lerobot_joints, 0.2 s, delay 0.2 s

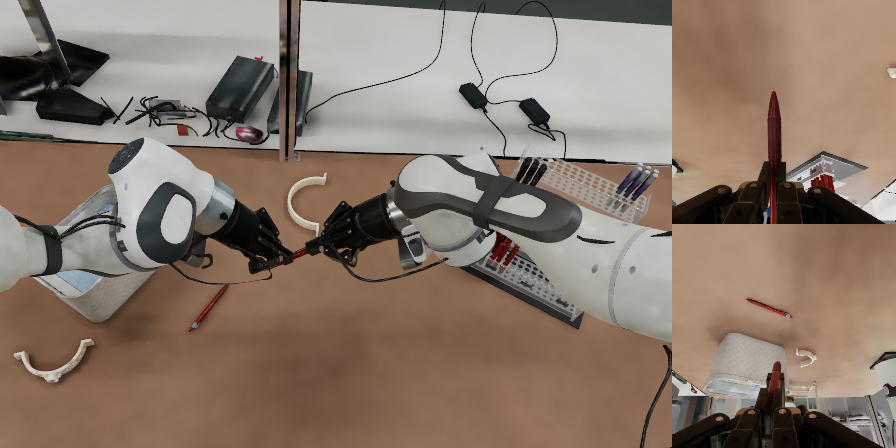R joints 10 11 24 -118 65 138 76, 490 -53 297, -2 77 -64, -100 -3 0, 9. L joints -11 20 -35 -111 -37 150 -103, 488 -1 266, 2 -64 -77, 100 3 0, 8. Camera -10 -6 1097, 57 -9 -82, -3 -100 9
{"right_j1.pos": 10.1, "right_j2.pos": 10.6, "right_j3.pos": 24.4, "right_j4.pos": -117.6, "right_j5.pos": 64.7, "right_j6.pos": 138.4, "right_j7.pos": 75.9, "right_grip.pos": 10, "left_j1.pos": -10.5, "left_j2.pos": 20.2, "left_j3.pos": -35.1, "left_j4.pos": -111.2, "left_j5.pos": -36.7, "left_j6.pos": 150.1, "left_j7.pos": -102.6, "left_grip.pos": 10}

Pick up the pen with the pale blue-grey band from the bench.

{"right_j1.pos": 9.7, "right_j2.pos": 10.2, "right_j3.pos": 24.3, "right_j4.pos": -117.9, "right_j5.pos": 64.4, "right_j6.pos": 138.0, "right_j7.pos": 75.9, "right_grip.pos": 0, "left_j1.pos": -7.1, "left_j2.pos": 16.9, "left_j3.pos": -36.1, "left_j4.pos": -113.9, "left_j5.pos": -39.2, "left_j6.pos": 148.1, "left_j7.pos": -99.1, "left_grip.pos": 29}
